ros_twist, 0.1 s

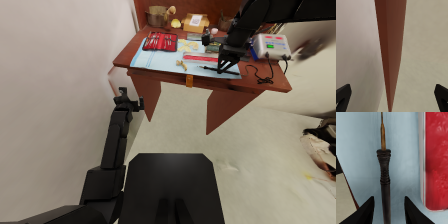R 561 -186 14, 0 1 -100, 95 -30 0, 37. L 559 222 -171, 94 -2 -34, -3 -100 -1, 100. Base. Camera 217 27 254, 50 -1 -87, 0 -100 1

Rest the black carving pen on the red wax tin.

right_twist: {linear: {x: 0.000, y: 0.000, z: 0.000}, angular: {x: 0.00, y: 0.00, z: 0.00}}
right_gripper: {position: 0.034}
left_twist: {linear: {x: 0.000, y: 0.000, z: 0.000}, angular: {x: 0.00, y: 0.00, z: 0.00}}
left_gripper: {position: 0.099}
cmd_vel: {linear: {x: 0.000, y: 0.000}, angular: {z: 0.00}}
